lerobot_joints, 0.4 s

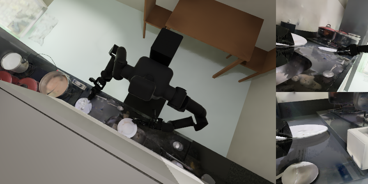R joints 50 -25 -19 -111 -131 -6 0, 302 -499 36, 86 -23 -46, -43 16 -89, 3. L joints 6 61 -41 -117 -47 -22 9, 277 15 129, 36 -91 -19, -33 6 -94, 4. Camera 280 71 1357, -22 -12 -97, -47 88 0
{"right_j1.pos": 49.6, "right_j2.pos": -25.2, "right_j3.pos": -19.1, "right_j4.pos": -111.3, "right_j5.pos": -130.8, "right_j6.pos": -5.9, "right_j7.pos": -0.1, "right_grip.pos": 3, "left_j1.pos": 6.1, "left_j2.pos": 60.6, "left_j3.pos": -41.1, "left_j4.pos": -116.6, "left_j5.pos": -46.6, "left_j6.pos": -21.5, "left_j7.pos": 9.1, "left_grip.pos": 4}

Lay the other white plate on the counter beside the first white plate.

{"right_j1.pos": 49.4, "right_j2.pos": -24.7, "right_j3.pos": -19.2, "right_j4.pos": -111.5, "right_j5.pos": -130.4, "right_j6.pos": -6.3, "right_j7.pos": -0.5, "right_grip.pos": 19, "left_j1.pos": 6.2, "left_j2.pos": 60.6, "left_j3.pos": -41.1, "left_j4.pos": -116.6, "left_j5.pos": -46.4, "left_j6.pos": -21.6, "left_j7.pos": 9.0, "left_grip.pos": 0}
